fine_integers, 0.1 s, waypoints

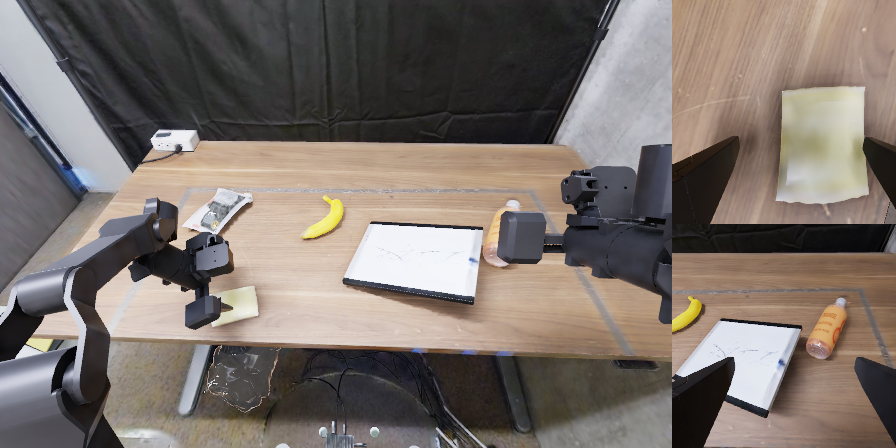R 353 -249 294, 80 0 -61, -1 -100 -1, 86. L 394 280 55, 22 -38 -90, -95 -28 -12, 86. Camera 46 38 629, 68 2 -73, 2 -100 -1
35320,-24930,29394,-28119,153,-13925,8600,39361,28023,5547,23086,-17681,6215,8600

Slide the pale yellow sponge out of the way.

35326,-24954,29435,-28115,164,-13940,8600,37687,27593,1606,22678,-17135,5159,8600
